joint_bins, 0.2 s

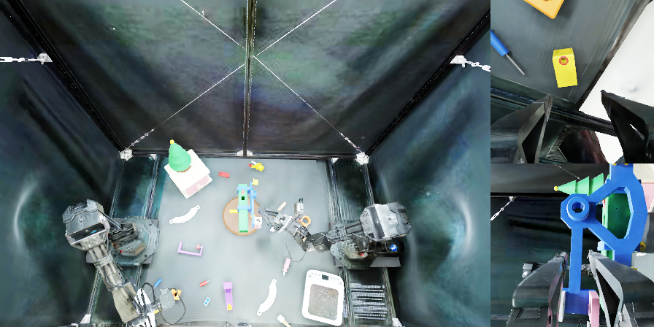R joints 8 2 56 46 -73 67, 89 -60 227, 57 82 9, 6 6 -100, 21. L joints -64 -3 38 -1 53 -92, -272 349 78, -4 0 -100, -89 -46 3, 51. Camera -217 19 1256, 44 -1 -90, 1 -100 2

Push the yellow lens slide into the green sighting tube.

128 128 128 128 128 128 83 123 129 129 131 128 118 208
